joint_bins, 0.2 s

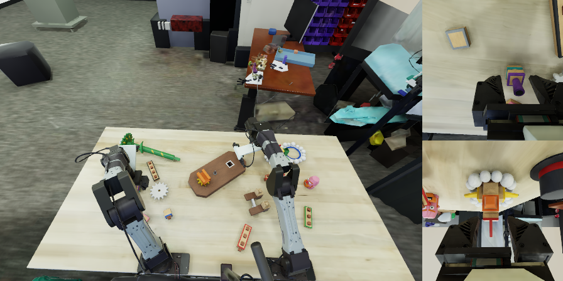R joints 13 149 148 -85 45 -97, 531 -271 94, 22 -68 -70, 95 32 -1, 57. L joints 33 111 82 -61 0 28, 301 445 29, 0 0 -100, 10 -100 0, 57. Camera -58 76 865, 63 1 -78, 4 -100 2

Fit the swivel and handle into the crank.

128 129 130 127 128 128 158 128 129 127 129 128 128 159
